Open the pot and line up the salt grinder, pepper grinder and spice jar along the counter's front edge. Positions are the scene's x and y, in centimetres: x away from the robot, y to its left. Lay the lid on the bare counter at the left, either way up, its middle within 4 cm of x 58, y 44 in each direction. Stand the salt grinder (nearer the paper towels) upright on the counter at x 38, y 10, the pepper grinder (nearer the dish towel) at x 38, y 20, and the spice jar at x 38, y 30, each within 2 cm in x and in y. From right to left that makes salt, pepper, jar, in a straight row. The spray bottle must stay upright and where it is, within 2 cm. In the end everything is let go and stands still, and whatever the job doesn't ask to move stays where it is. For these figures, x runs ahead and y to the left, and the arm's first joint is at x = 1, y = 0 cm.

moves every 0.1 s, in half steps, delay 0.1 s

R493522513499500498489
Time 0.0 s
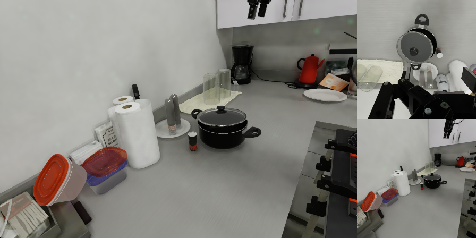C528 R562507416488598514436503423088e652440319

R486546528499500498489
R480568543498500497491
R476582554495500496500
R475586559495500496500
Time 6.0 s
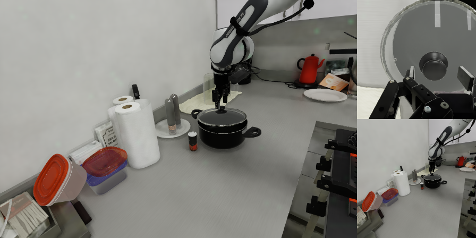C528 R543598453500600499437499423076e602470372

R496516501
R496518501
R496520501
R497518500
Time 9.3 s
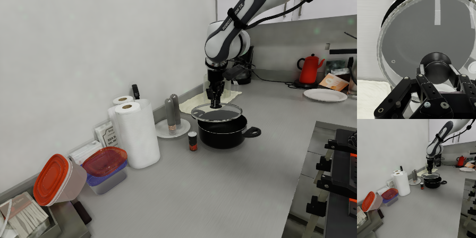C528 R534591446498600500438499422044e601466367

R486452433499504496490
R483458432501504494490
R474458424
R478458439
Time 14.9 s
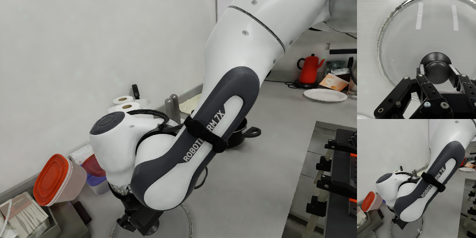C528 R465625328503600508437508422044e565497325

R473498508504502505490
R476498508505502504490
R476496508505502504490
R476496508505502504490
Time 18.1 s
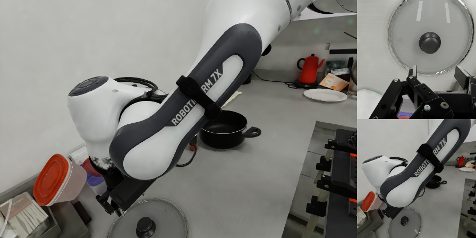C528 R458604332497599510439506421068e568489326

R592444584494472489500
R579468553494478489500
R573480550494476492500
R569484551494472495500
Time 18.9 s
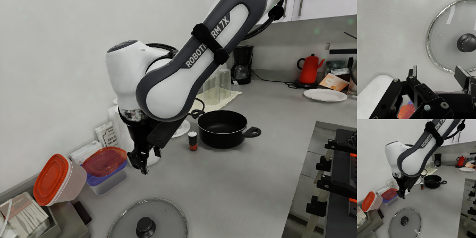C528 R471595356500600508457508410068e576475337

R559488563494468499500
R552488548494474499500
R555488551494472499500
R554488554493470500500
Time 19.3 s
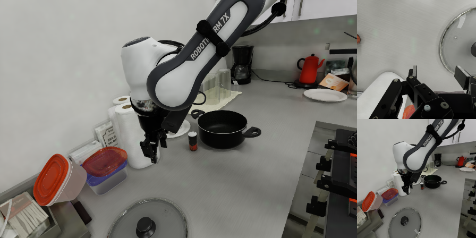C528 R475595366500600507467507406068e579473342

R559486563493466500500
R551488547493472500500
R550486550493472500500
R552486551493472500500
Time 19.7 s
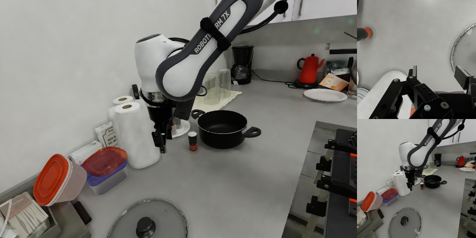C528 R481594377500600506479506402068e582472347

R555486559493468500500
R546488543493474500500
R548488546493474500500
R548490549493474500500
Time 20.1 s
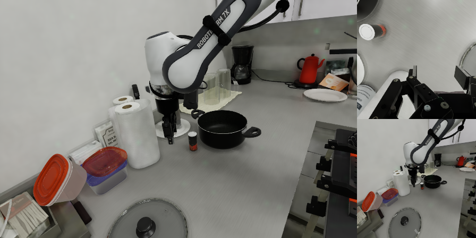C528 R485594388500600505490505401068e584471352

R552490558493470500500
R544490542493476500500
R546492543493478500500
R545494546493476500500
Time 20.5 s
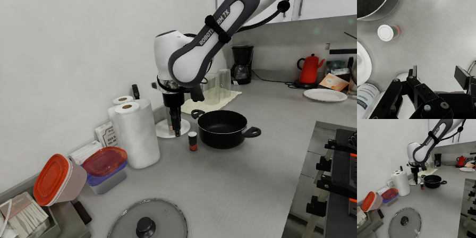C528 R490594399501600504501504400068e587471356

R548496556493474500500
R540496540493480500500
R540502545493482500500
R539508548491482502500
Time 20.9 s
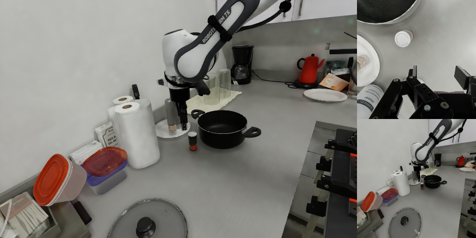C528 R496594409501600504510503401068e589471360

R539514558491482502500
R530514543491486502500
R526526543491490502500
R518534539491492502500
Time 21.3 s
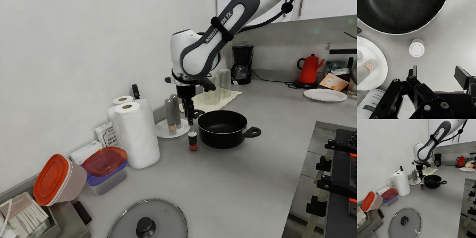C528 R502595419501600503515503401068e591472364

R515538536492494503500
R512538536492494503500
R507528525494496502500
R499528516495496504500
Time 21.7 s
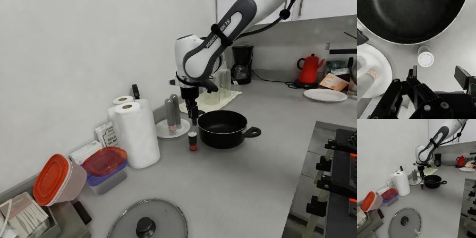C528 R506600425502600502516501401068e591476368

R495528504495496504500
R494528499495494504500
R494528499496494505500
R496524501496496505500
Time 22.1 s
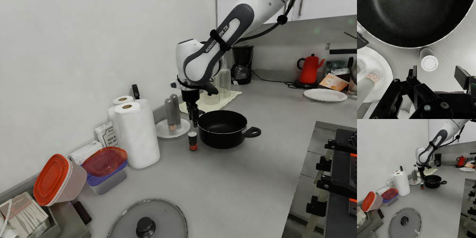C528 R506604427502600501516501401068e591478370

R497524502496496505500
R498522504496496505500
R498520504498496504500
R497514502498496504500
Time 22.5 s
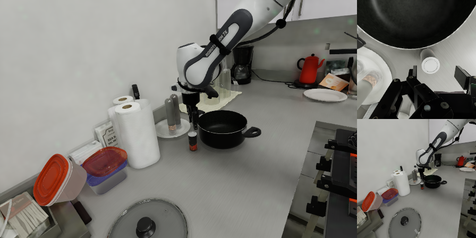C528 R506607427502600501516501401068e590480371

R497510500498496504500
R497504500498496504500
R497502500498496504500
R497502500497496502500
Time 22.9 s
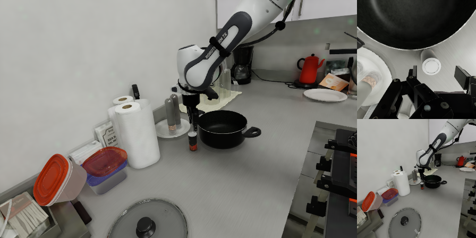C528 R506608427502600501516501401068e590481371

R497502500497496502500
R499502498497496502500
R500504497497496502500
R500502497497496502500
R500502497497496502500
R495520496497496502500
R490540497497496502500
R488558497497496502500
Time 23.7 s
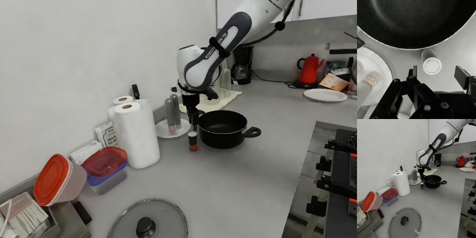C528 R506609428502600501516501401068e589482371

R486568498498496504500
R486564498498494504500
R487554500
R488538501
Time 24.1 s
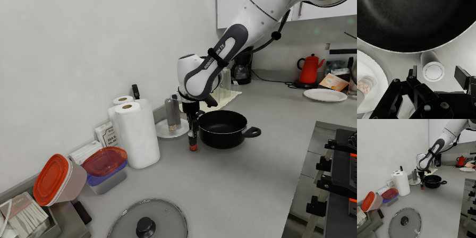C528 R505618427501600500516499401068e587487373

R490528503
R492522503
R494522502
R494522502
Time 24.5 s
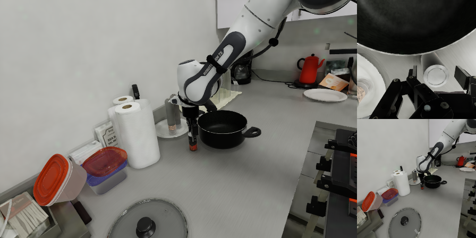C528 R505622427501600499516499401068e586490374

R497524502
R497524502
R497518502
R497512502
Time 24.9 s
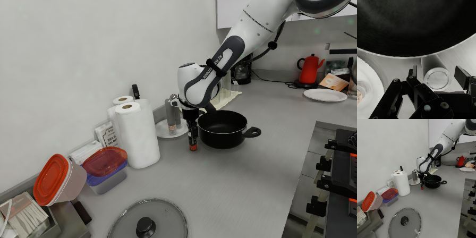C528 R504625427501600499516499401068e586492374

R497506502
R497502502
hold
hold
